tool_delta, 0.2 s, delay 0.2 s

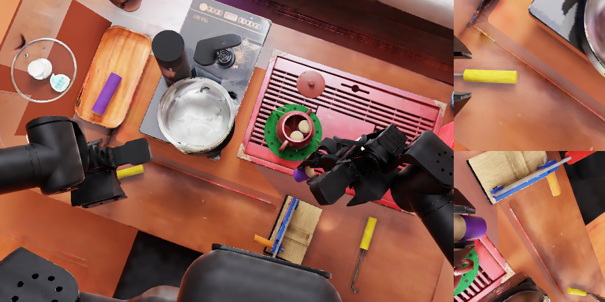R 176 1104 129, -50 86 -8, -56 -26 79, 29. L -264 1192 138, 10 99 3, 24 1 -97, 39. Camera 1252, 0 99 16, 100 0 0

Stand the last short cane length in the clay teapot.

R488574502525460459489 L500500500500500500501
